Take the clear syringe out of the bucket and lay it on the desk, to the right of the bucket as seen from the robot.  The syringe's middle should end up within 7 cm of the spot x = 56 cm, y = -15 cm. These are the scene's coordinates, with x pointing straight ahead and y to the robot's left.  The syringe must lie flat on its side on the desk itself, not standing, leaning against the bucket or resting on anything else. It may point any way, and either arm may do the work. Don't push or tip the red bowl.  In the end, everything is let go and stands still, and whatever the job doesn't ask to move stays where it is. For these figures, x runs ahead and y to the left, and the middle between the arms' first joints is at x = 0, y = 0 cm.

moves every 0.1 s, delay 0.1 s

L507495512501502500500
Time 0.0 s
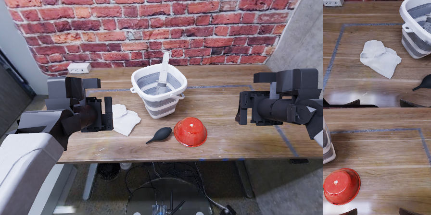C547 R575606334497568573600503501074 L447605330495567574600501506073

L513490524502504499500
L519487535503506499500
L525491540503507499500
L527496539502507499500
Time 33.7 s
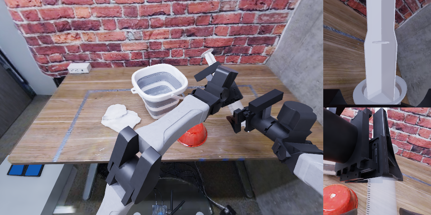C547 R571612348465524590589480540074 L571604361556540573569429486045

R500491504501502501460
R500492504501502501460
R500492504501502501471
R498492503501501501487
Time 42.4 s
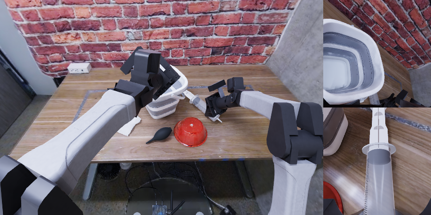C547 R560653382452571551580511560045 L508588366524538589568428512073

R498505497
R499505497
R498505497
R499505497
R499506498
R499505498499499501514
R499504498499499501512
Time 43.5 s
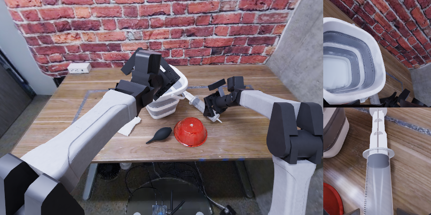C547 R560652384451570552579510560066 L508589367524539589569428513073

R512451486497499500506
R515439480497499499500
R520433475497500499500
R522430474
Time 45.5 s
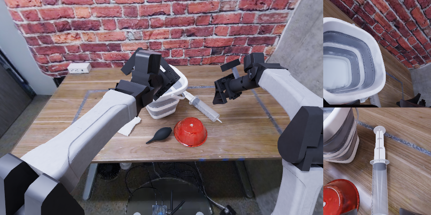C547 R565625378451571550578512561074 L508589367524539589569428513073

R502499497
R502499497
R502498497
R502498497
R502498497
R502498497
R502498498
R502498498
R502498498
R501498498
R501498498
R501499498
R501499498
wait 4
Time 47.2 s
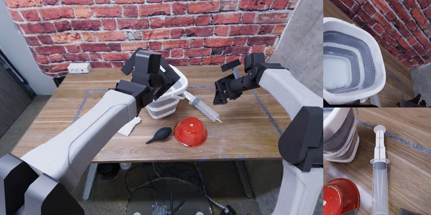C547 R566625378451571550578512561074 L508589367524539589569428513073

hold
hold
hold
hold
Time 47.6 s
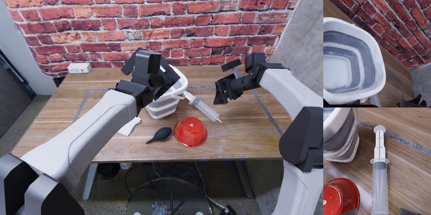C547 R566625378451571550579512561074 L508589367524539589569428513073

done
